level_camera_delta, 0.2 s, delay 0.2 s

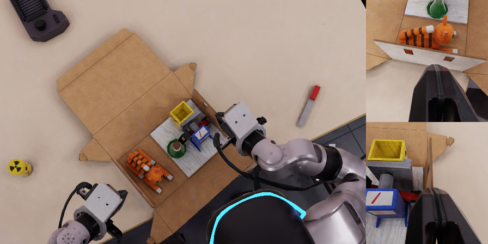R 80 839 199, -55 55 63, 75 -1 66, 3. L -122 828 33, 48 69 55, 77 -2 -64, 0. Camera 918, 0 98 22, 100 0 0

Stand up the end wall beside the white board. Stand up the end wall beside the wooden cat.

R516508500497503498497 L487497495500499502500
